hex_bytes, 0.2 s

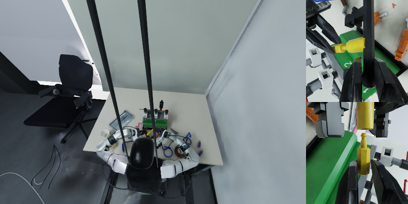R 37 873 430, -76 34 56, -38 -92 4, 16. L -46 885 400, 74 59 31, -61 79 -5, 14. Camera 1026, 2 77 63, 100 -2 0

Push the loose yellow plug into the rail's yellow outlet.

82680580D800800800FFF800800800800800800FFF
